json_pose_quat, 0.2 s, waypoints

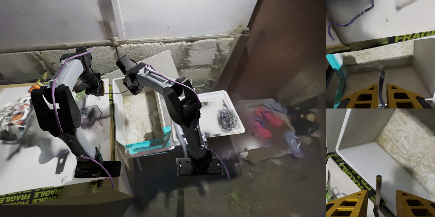R 394 88 102, 38 22 -90, -63 -64 -43, 25. L 347 229 130, 9 -17 -98, 100 3 9, 5. Camera -159 -44 855, 49 -3 -87, -4 -100 1
{"right": {"position": [0.394, 0.088, 0.102], "rotation": [0.183, -0.896, 0.380, -0.136], "gripper": 0.025}, "left": {"position": [0.347, 0.229, 0.130], "rotation": [0.093, 0.697, 0.710, -0.028], "gripper": 0.005}}

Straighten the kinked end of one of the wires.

{"right": {"position": [0.390, 0.078, 0.131], "rotation": [0.192, -0.890, 0.386, -0.147], "gripper": 0.026}, "left": {"position": [0.340, 0.234, 0.129], "rotation": [0.083, 0.690, 0.718, -0.041], "gripper": 0.000}}
